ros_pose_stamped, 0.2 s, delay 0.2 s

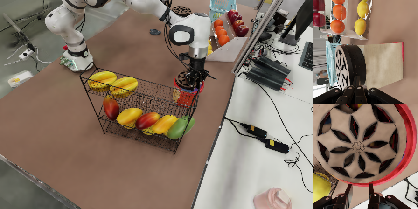R 794 -489 191, 26 -23 -94, 65 76 0, 32. L 334 174 199, 62 60 -50, -37 -34 -87, 0. Camera 855 -1143 871, -23 54 -81, 88 47 6
right_pose: {position: {x: 0.7943, y: -0.4892, z: 0.1914}, orientation: {x: 0.339, y: 0.925, z: -0.062, w: 0.162}}
right_gripper: {position: 0.0321}
left_pose: {position: {x: 0.3341, y: 0.1739, z: 0.1989}, orientation: {x: -0.796, y: 0.341, z: -0.192, w: 0.462}}
left_gripper: {position: 0.0000}

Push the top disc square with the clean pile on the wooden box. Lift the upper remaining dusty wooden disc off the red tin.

right_pose: {position: {x: 0.7844, y: -0.4801, z: 0.1907}, orientation: {x: 0.340, y: 0.924, z: -0.062, w: 0.163}}
right_gripper: {position: 0.0327}
left_pose: {position: {x: 0.3518, y: 0.1986, z: 0.2065}, orientation: {x: -0.812, y: 0.351, z: -0.184, w: 0.430}}
